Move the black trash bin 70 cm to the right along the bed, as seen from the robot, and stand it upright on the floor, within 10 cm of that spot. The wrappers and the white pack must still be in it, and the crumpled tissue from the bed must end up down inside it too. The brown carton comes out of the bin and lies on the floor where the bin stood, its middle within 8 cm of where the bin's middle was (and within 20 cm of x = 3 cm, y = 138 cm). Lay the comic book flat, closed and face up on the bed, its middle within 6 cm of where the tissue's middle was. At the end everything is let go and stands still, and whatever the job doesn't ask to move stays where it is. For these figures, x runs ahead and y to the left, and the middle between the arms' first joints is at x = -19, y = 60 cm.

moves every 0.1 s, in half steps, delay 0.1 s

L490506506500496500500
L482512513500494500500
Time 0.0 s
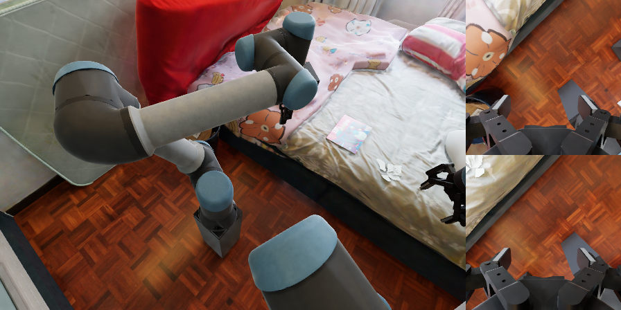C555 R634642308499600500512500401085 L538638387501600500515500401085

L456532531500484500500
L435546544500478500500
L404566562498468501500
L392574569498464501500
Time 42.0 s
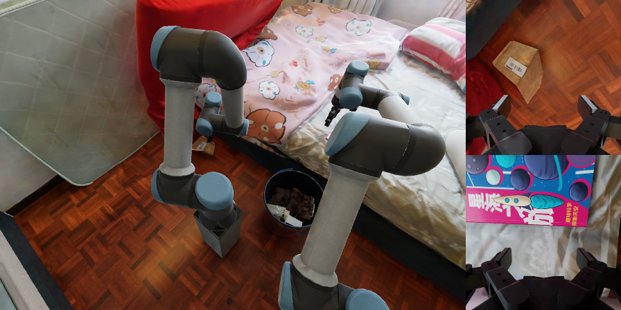C555 R621702442501600501438501421083 L463741448481598509517512402085

R517502520
R510500508
hold
hold
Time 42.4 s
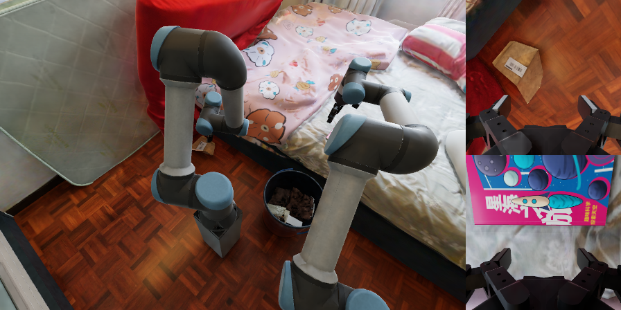C555 R624702446500600500436500423085 L463741448481598509517512402085

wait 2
R507510500
R513524502
R514540501
R512548500
R505550501
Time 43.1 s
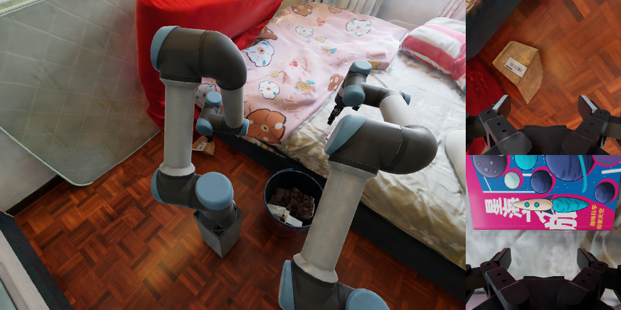C555 R626705447500600501436501423085 L463741448481598509517512402085

R503550501
R508536493
R516524484
R528510476500504500500
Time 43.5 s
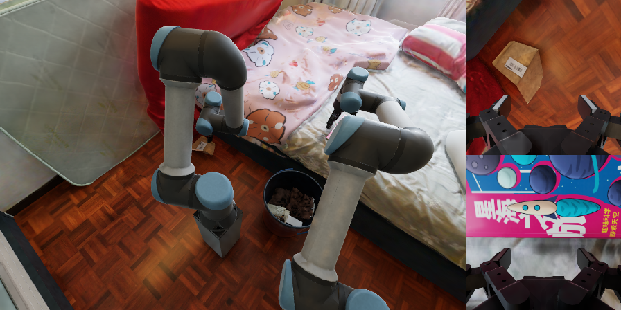C555 R627713447500600501436501423085 L463741448481598509517512402085

R536502474500508500500
R556496464500514500500
R573496454500520500500
R583494443500522500500
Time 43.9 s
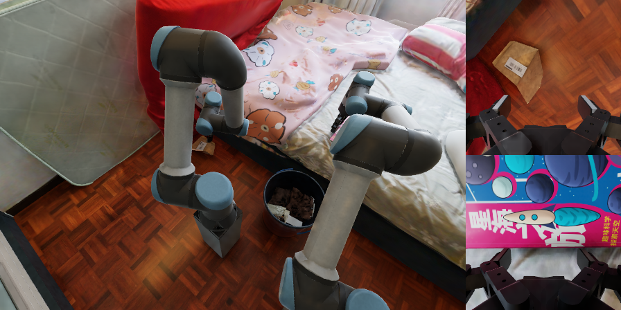C555 R634715441500600500432500427085 L463741448481598509517512402085

R582492442502524499500
R578492436502522499500
R577492435502524499500
R573492428500518500500
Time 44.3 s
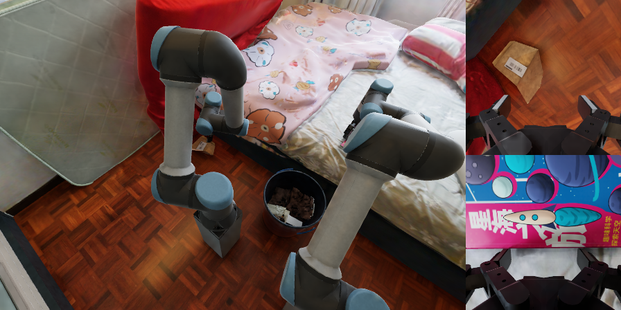C555 R649715430500600500422500437085 L463741448481598509517512402085

R570492425502516499500
R563492422502508499500
R560492422
R556492422
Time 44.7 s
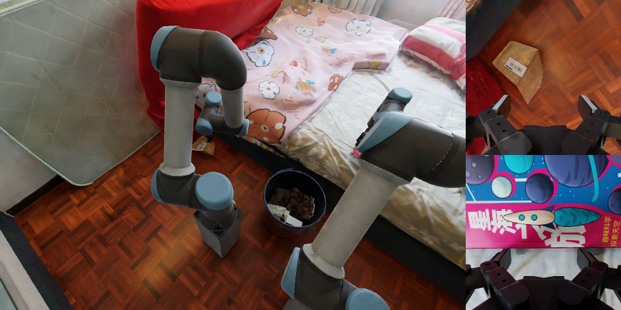C555 R661715416500600500417500444085 L463741448481598509517512402085

R552492427
R543492439
R537492450
R527492463
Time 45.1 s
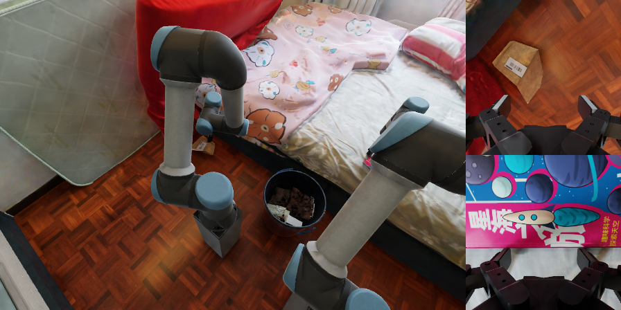C555 R669715404500600500417500444085 L463741448481598509517512402085

R520490472
R504474495
R495460510
R493426516
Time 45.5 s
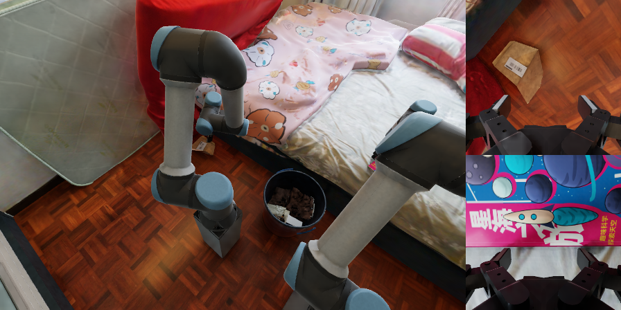C555 R672713400500600500417500444085 L463741448481598509517512402085

R496402509
R499382503
R499382503
R501406502
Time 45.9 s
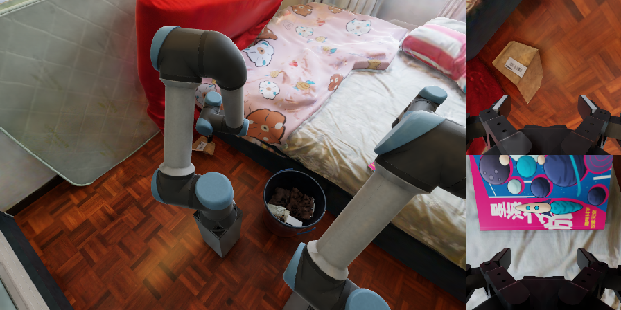C555 R671698401500600500417500444085 L463741448481598509517512402085

R502432503
R501466502
R501480502
R501490502
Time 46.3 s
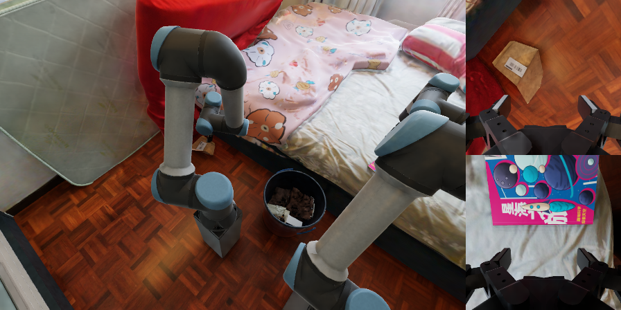C555 R671688401500600500417500444085 L463741448481598509517512402085

R501490502
R501492502
R500494500
hold
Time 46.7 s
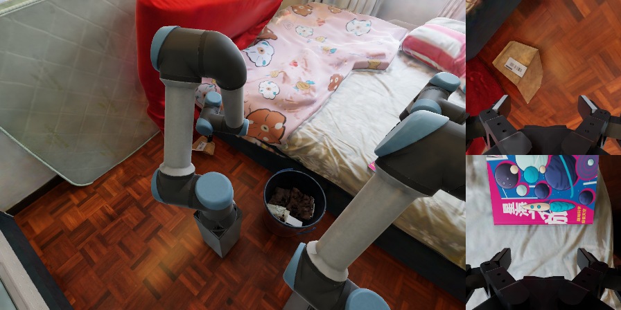C555 R671687401500600501417500444085 L463741448481598509517512402085

hold
hold
hold
hold
